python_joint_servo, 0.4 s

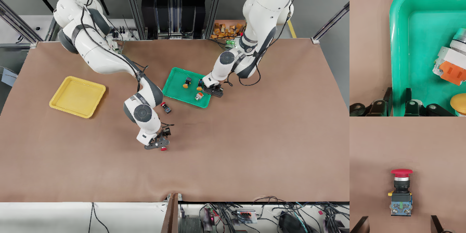R joints 26 56 12 -64 -11 125 26, 656 -77 88, 7 7 -100, 23 -97 -5, 74. L joints -23 15 -14 -151 14 166 -29, 327 262 27, 0 -1 -100, -35 -94 1, 16. Camera 828 26 939, -34 -2 -94, 0 100 -2
right.servo_j([0.450, 0.976, 0.210, -1.111, -0.184, 2.183, 0.446])
right.gripper.move(0.074)
left.servo_j([-0.403, 0.257, -0.240, -2.628, 0.245, 2.901, -0.510])
left.gripper.move(0.016)

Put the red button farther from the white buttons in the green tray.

right.servo_j([0.465, 0.987, 0.198, -1.099, -0.198, 2.189, 0.463])
left.servo_j([-0.400, 0.251, -0.242, -2.641, 0.245, 2.903, -0.504])
left.gripper.move(0.000)
